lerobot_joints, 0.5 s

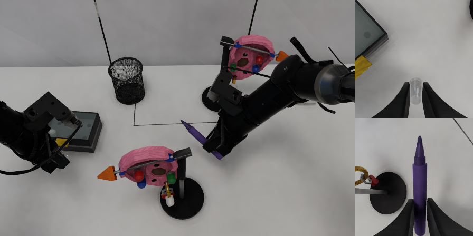R joints 17 119 -76 46 54 -75, 356 -64 86, -4 59 -80, 88 -36 -31, 14. L joints 5 99 -58 -27 54 67, 316 243 98, 6 -36 -93, -74 -64 20, 15. Camera 2 0 623, 62 0 -78, -1 -100 -1
{"right_j1.pos": 17.4, "right_j2.pos": 118.9, "right_j3.pos": -75.7, "right_j4.pos": 46.2, "right_j5.pos": 53.6, "right_j6.pos": -75.4, "right_grip.pos": 14, "left_j1.pos": 5.1, "left_j2.pos": 99.1, "left_j3.pos": -58.4, "left_j4.pos": -26.8, "left_j5.pos": 54.0, "left_j6.pos": 67.2, "left_grip.pos": 15}

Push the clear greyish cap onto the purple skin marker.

{"right_j1.pos": 23.4, "right_j2.pos": 124.3, "right_j3.pos": -81.5, "right_j4.pos": 64.2, "right_j5.pos": 50.1, "right_j6.pos": -72.5, "right_grip.pos": 0, "left_j1.pos": 5.2, "left_j2.pos": 102.2, "left_j3.pos": -65.2, "left_j4.pos": -41.0, "left_j5.pos": 55.8, "left_j6.pos": 62.3, "left_grip.pos": 0}
